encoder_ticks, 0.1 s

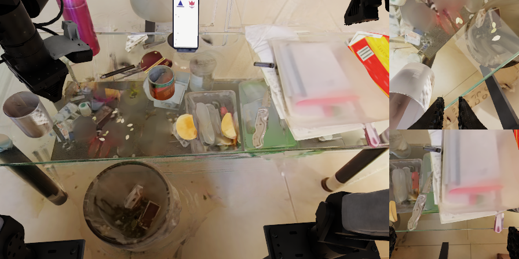R joints -14 77 99 -84 -5 -12, 275 -331 307, 48 -3 -88, -3 -100 1, 94. L joints -10 94 79 -75 0 35, 288 230 131, 1 0 -100, -72 -69 0, 15. Camera -82 0 558, 54 -8 -84, -8 -100 5
1885,2921,3175,1094,1988,1916,94,1934,3117,2951,1197,2048,2450,15

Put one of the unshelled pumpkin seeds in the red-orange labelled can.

1885,2921,3175,1094,1988,1916,94,1839,3131,2902,1253,2047,2274,23
